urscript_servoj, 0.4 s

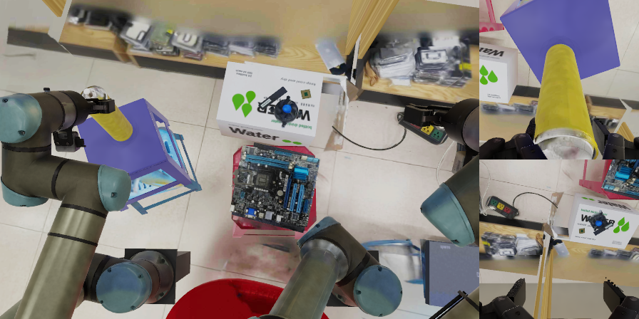R joints 44 -127 111 -97 -70 -40, 377 -367 866, 49 0 -87, 1 100 0, 87. L joints 79 -113 123 -126 -85 -8, 445 376 739, 43 1 -90, 2 100 2, 64. Camera 142 -13 1524, 20 4 -98, 0 -100 -4
servoj([0.7751, -2.2178, 1.9388, -1.6852, -1.2202, -0.7053]) # right
rq_move(1) # right
servoj([1.3818, -1.9758, 2.1502, -2.1939, -1.4870, -0.1398]) # left
rq_move(68) # left

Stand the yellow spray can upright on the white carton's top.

servoj([1.2968, -1.9184, 2.0047, -2.1150, -1.4819, -0.1549]) # left
rq_move(185) # left
